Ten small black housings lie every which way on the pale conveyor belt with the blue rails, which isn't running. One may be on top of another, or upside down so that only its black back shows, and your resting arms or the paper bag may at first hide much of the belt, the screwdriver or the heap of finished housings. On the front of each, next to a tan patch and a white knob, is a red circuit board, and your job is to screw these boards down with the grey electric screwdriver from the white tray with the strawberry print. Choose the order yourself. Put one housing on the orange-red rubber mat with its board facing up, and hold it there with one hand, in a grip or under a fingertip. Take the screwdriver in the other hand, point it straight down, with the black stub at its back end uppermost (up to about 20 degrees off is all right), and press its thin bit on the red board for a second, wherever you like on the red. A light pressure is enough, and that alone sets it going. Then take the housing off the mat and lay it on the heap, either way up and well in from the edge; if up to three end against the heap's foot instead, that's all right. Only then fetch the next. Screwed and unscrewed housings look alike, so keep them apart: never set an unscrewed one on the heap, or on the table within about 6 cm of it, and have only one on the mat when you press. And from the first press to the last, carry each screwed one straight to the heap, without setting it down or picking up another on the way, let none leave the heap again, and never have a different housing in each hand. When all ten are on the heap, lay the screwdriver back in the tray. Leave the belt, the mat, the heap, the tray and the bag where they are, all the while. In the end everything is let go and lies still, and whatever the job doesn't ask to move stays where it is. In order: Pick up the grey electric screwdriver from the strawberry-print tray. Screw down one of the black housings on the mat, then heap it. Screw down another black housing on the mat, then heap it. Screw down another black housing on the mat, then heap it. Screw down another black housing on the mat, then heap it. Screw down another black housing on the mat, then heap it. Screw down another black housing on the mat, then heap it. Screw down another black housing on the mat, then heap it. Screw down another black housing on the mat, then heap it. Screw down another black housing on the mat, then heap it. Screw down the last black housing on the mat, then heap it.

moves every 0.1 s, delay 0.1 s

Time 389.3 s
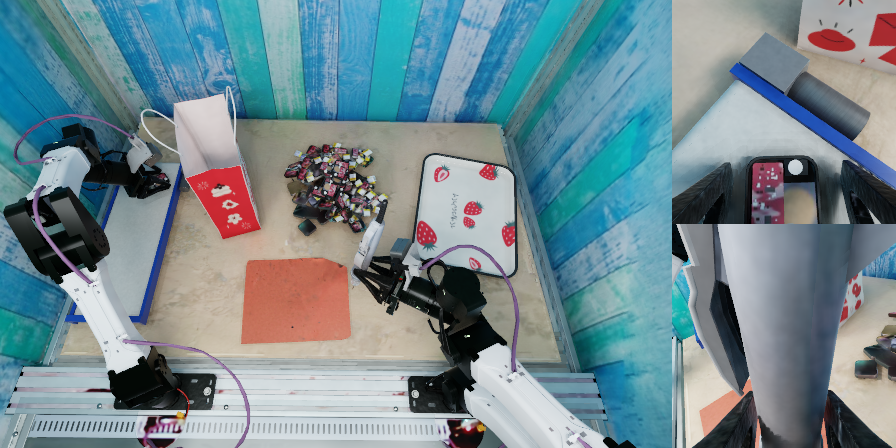C562 R512667315413510548549523584032 L390703390554574539559499419058

L492509495496497504500
L492509495496497504500
L492509495496497504500
L492509495496497504500
L492509495496497504500
L493509495496498504495
L493509495496498504495
L494508495496498504495
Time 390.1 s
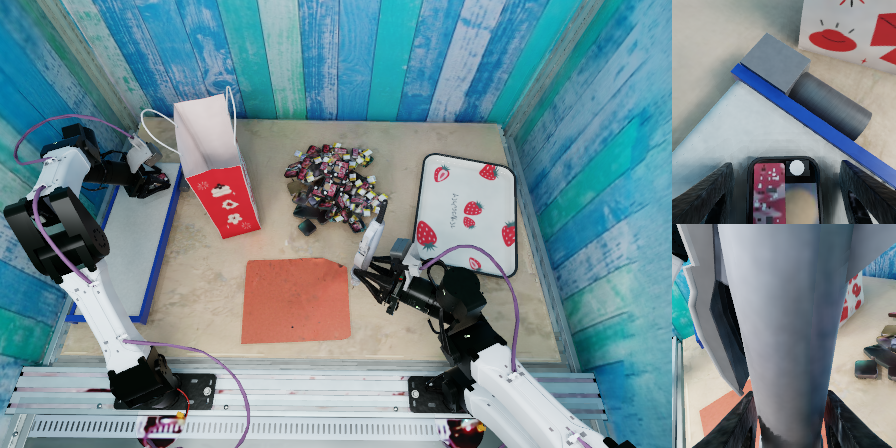C562 R512667315413510548549523584032 L389703391554574540559500419056

L494508494496498503495
L495508494495498503495
L495508494495498503495
L496508493495498503495
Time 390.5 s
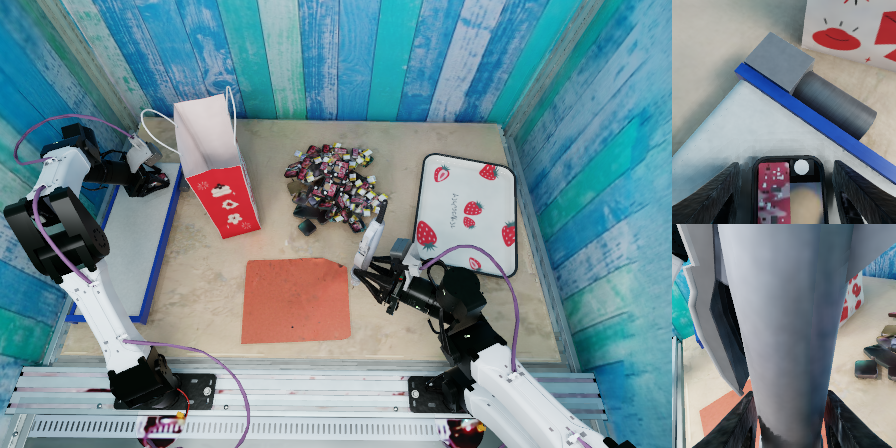C562 R512667315413510548549523584032 L389703391553574540559501420049

L495508493495498503495
L495508493495497503495
L495508493495497503495
L494508493495498503495
